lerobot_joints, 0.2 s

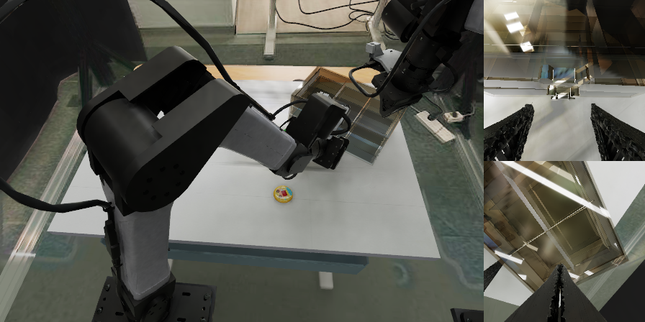R joints 25 121 110 -72 0 0, 395 -121 112, 10 5 -99, 42 -91 0, 3. L joints -44 110 54 16 -10 -8, 365 -4 42, 65 -41 -64, -52 -85 2, 70. Camera -55 123 558, 56 9 -82, 9 -99 -5
{"right_j1.pos": 25.3, "right_j2.pos": 121.3, "right_j3.pos": 109.7, "right_j4.pos": -71.5, "right_j5.pos": 0.0, "right_j6.pos": -0.2, "right_grip.pos": 3, "left_j1.pos": -43.9, "left_j2.pos": 109.9, "left_j3.pos": 53.6, "left_j4.pos": 16.5, "left_j5.pos": -9.6, "left_j6.pos": -8.4, "left_grip.pos": 74}

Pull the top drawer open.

{"right_j1.pos": 25.3, "right_j2.pos": 123.2, "right_j3.pos": 106.9, "right_j4.pos": -71.4, "right_j5.pos": 0.0, "right_j6.pos": -0.6, "right_grip.pos": 2, "left_j1.pos": -44.4, "left_j2.pos": 102.5, "left_j3.pos": 54.9, "left_j4.pos": 6.1, "left_j5.pos": -10.4, "left_j6.pos": -8.8, "left_grip.pos": 75}
